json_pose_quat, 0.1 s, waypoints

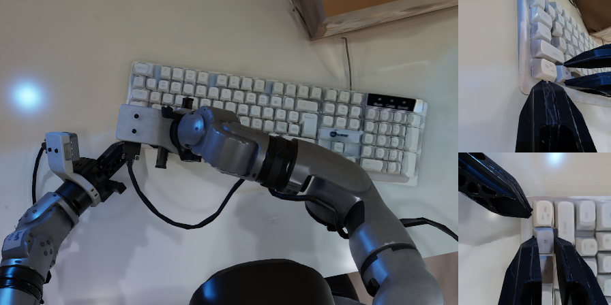R 306 106 26, 25 50 -83, 95 -31 10, 13. L 298 145 14, 60 -71 -36, -31 -62 72, 0. Camera 107 27 953, 16 -3 -99, -18 -98 0
{"right": {"position": [0.306, 0.106, 0.026], "rotation": [0.131, -0.765, -0.574, -0.262], "gripper": 0.013}, "left": {"position": [0.298, 0.145, 0.014], "rotation": [0.434, 0.823, 0.004, 0.365], "gripper": 0.000}}

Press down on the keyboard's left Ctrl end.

{"right": {"position": [0.306, 0.106, 0.028], "rotation": [0.134, -0.765, -0.573, -0.261], "gripper": 0.000}, "left": {"position": [0.298, 0.145, 0.012], "rotation": [0.433, 0.824, 0.007, 0.365]}}
